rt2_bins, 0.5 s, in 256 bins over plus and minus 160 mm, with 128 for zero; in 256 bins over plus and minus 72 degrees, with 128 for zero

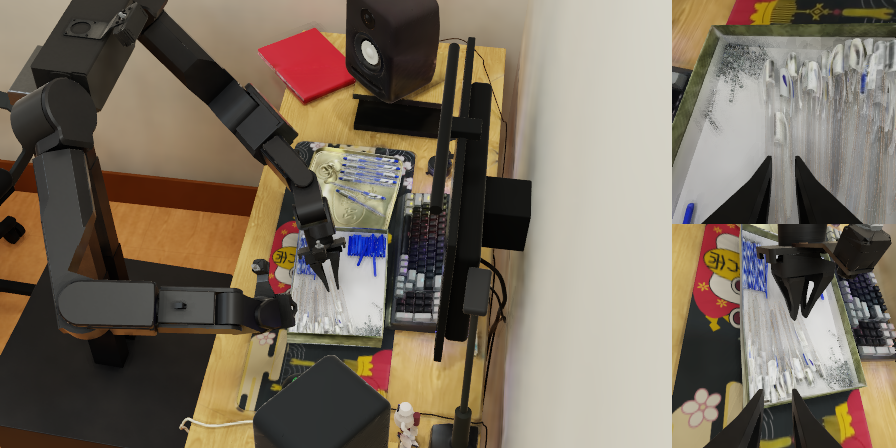R 456 -279 103, 29 71 -65, 91 0 41, 21. L 520 -149 35, 37 -54 -75, -92 -33 -21, 18. Camera 788 -1496 1726, -13 66 -74, 98 19 0

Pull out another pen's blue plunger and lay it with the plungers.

0 128 128 128 128 128 128 200 114 190 151 133 138 149 210
